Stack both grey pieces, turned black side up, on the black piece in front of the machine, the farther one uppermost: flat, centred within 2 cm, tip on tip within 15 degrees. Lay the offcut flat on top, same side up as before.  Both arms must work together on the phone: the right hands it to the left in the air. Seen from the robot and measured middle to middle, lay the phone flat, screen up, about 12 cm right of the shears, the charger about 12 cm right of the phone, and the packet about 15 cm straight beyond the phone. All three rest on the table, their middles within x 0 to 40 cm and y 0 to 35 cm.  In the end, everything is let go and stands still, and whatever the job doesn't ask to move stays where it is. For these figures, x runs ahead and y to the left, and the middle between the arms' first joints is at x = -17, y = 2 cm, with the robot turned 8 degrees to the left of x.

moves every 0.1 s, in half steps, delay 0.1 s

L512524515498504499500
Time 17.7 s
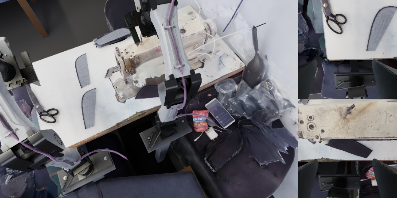C564 R498639383478587544590500544087 L394643332481589541591500542087

L525548527496508499500
L535560535494510498500
L538556532496510499500
L538552532500508500500
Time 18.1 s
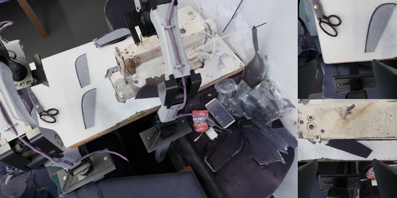C564 R498639383478587544590500544087 L399654338486592538594500535087

L537550529500506500500
L537550529500506500500
L537552529500506500500
L537554529500506500500
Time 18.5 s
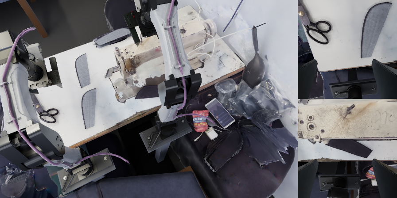C564 R498639383478587544590500544087 L405665344489592537596500528087

L537556529498506499500
L536560531498506499500
L536564531496506499500
L537570529494506498500
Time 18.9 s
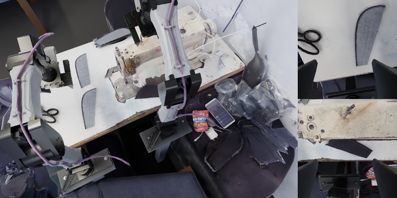C564 R498639383478587544590500544087 L411675350492593537598500522087

L536572531494508498500
L537570529494508498500
L537570527494508498500
L535570527494508498500
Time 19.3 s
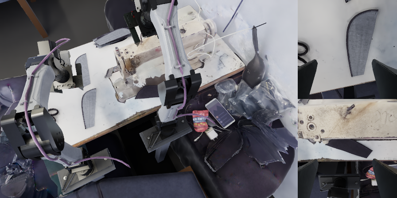C564 R498639383478587544590500544087 L417688355495594535599499515087

L532566524496506501500
L524548517
L516540508498502499500
L510536508
